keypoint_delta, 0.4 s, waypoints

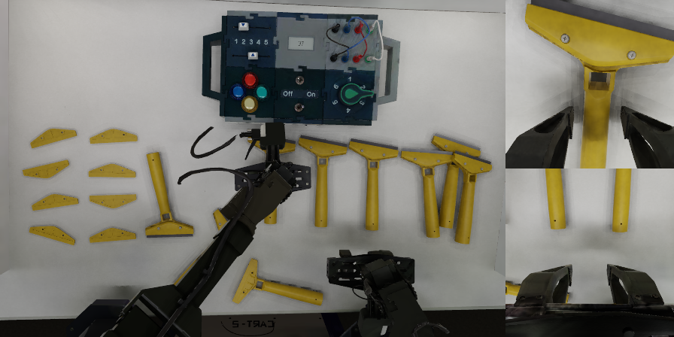R 204 762 -239, 0 100 -1, 100 0 -2, 44. L 34 857 -87, 1 100 0, 100 -1 1, 43. Camera 875, -1 100 -8, 100 1 0

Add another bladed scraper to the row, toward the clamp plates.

R500500500495499500504499500 L500488500513500499485500498
